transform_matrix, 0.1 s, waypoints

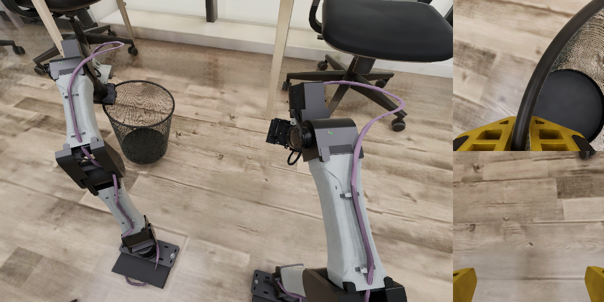R 305 -146 380, 68 6 -73, 1 -100 -7, 77. L 356 483 340, 51 32 -80, 33 -93 -16, 8. Camera -124 -79 810, 61 17 -78, 26 -96 0
right matrix: 0.731 0.006 0.683 0.305 -0.044 -0.997 0.056 -0.146 0.681 -0.071 -0.729 0.380; gripper: 0.077
left matrix: 0.796 0.329 0.508 0.356 0.182 -0.931 0.318 0.483 0.577 -0.160 -0.801 0.340; gripper: 0.008

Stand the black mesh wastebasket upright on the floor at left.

right matrix: 0.736 0.011 0.677 0.305 -0.047 -0.997 0.066 -0.146 0.676 -0.080 -0.733 0.379
left matrix: 0.594 0.686 0.419 0.293 0.581 -0.727 0.367 0.574 0.556 0.026 -0.830 0.301; gripper: 0.000
